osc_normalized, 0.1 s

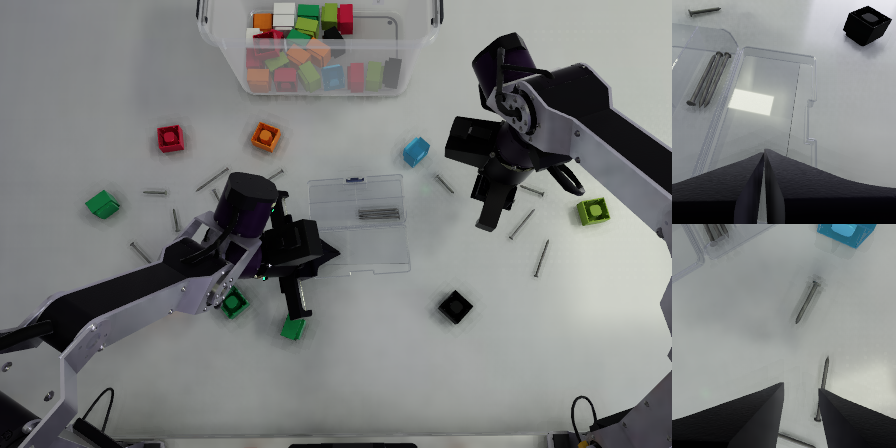R 338 -193 56, -1 0 -100, 92 -38 -1, 20. L 262 22 14, 14 -68 -72, -98 -18 -2, 0. Camera 119 6 751, 24 1 -97, -3 -100 -2

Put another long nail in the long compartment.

[0.006, -0.033, -0.011, 0.000, -0.003, -0.024, 0.52, 0.000, 0.000, 0.000, 0.000, 0.000, 0.000, 1.00]
